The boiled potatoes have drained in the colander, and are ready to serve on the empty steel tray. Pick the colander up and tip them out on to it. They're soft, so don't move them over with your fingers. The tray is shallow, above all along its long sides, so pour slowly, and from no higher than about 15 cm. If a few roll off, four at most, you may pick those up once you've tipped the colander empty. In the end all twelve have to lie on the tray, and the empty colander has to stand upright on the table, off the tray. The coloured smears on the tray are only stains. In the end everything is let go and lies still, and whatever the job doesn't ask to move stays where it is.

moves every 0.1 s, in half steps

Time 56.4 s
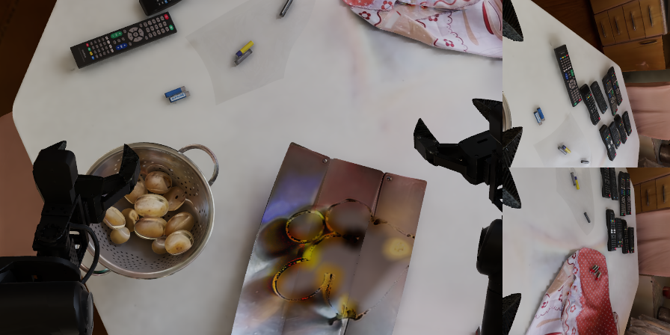C578 R574750336471559575593500536094e575709205 L433748319503557582600501496095e434710185

L496500494494504498460
L489500489490510495460
L477492485486514493460
L471492480480518493471e418482532
L467488482480520493486e408474539
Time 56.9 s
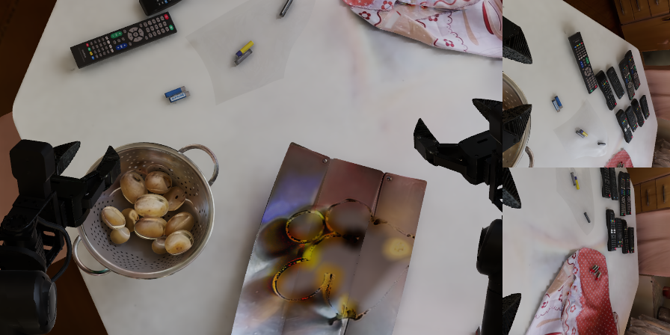C578 R574750336471559575593500536094e575709205 L431749314518568571598492483049e423708190

L461490480478520493493
L465494478476522491500
L463490480476522491500
L461492478476520493500
L467494478477520491500
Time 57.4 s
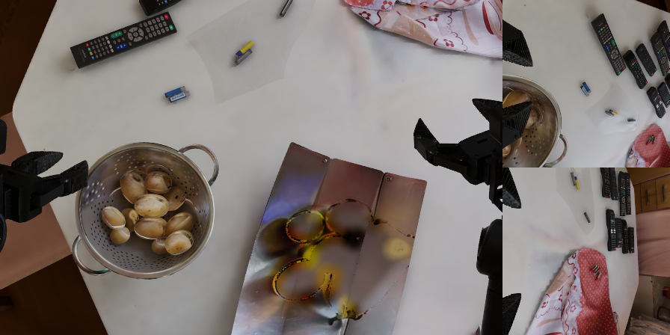C578 R574750336471559575593500536094e575709205 L423747307538579549591477466045e402697201

L471498476476522491500
L469502478476520493500
L477500489488512497500
L488510495492508498500e473466515
L497520490490508497500e477470519
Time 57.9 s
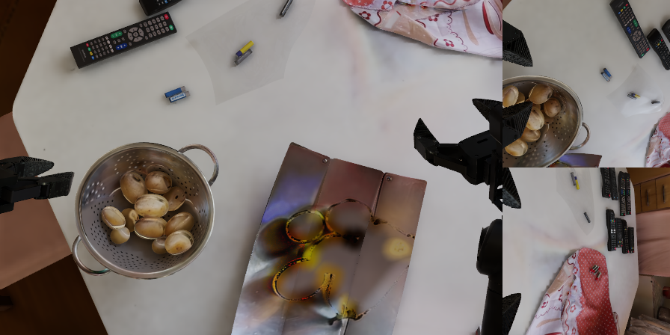C578 R574750336471559575593500536094e575709205 L419748303548582531584466458045e391685207

L490518493490506499500
L498514496494504498500
L500514502
L500516500498502500500
L504516500
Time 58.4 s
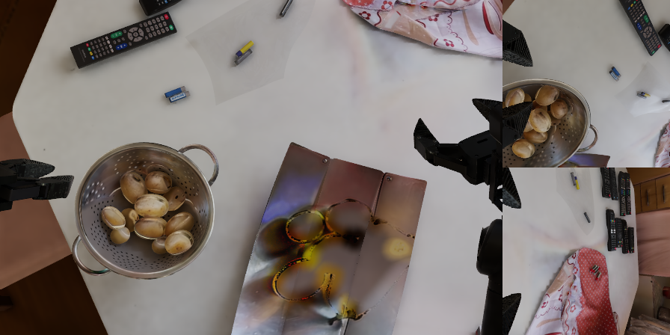C578 R574750336471559575593500536094e575709205 L419752302550583526583463457045e389683210

L502514500
L502508500
hold
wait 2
L506516504
L514528507
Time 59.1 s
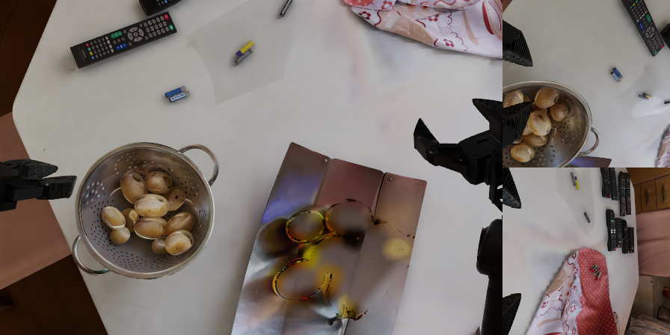C578 R574750336471559575593500536094e575709205 L420755303550583526583464457045e391684211

L524540509500502498500
L527546513
L529546510
L527540513
L517524509
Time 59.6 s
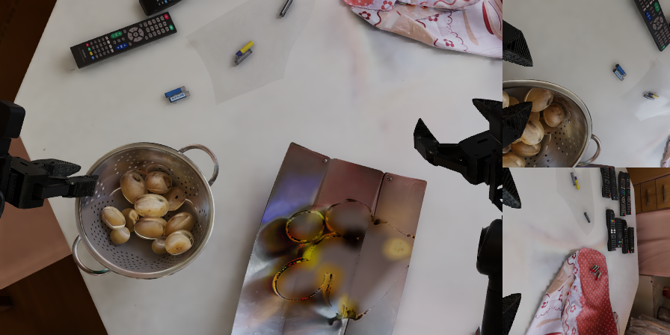C578 R574750336471559575593500536094e575709205 L426766306551582526582463457045e396689214

L514518507
L511518509
L514520507
L510516505
L506510504
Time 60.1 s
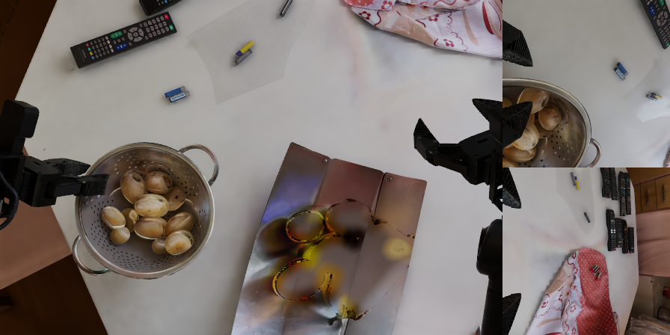C578 R574750336471559575593500536094e575709205 L429771307551582526582463457045e398691216

L504508504
L506510506
L508510506
L508510506
L504506504
